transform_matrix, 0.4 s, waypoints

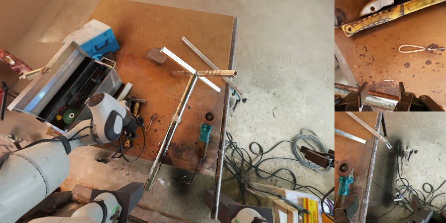R 348 -445 413, 50 2 -87, -4 -100 -4, 88. L 407 227 144, -11 -28 -95, 93 -37 0, 55. Camera 266 43 934, 33 5 -94, 9 -100 -3
right matrix: 0.866 -0.036 0.500 0.348 -0.051 -0.999 0.018 -0.445 0.498 -0.041 -0.866 0.413; gripper: 0.088
left matrix: 0.352 0.930 -0.110 0.407 0.885 -0.369 -0.283 0.227 -0.304 0.002 -0.953 0.144; gripper: 0.055

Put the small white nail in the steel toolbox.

left matrix: 0.317 0.940 -0.125 0.379 0.874 -0.341 -0.346 0.144 -0.368 0.001 -0.930 0.075
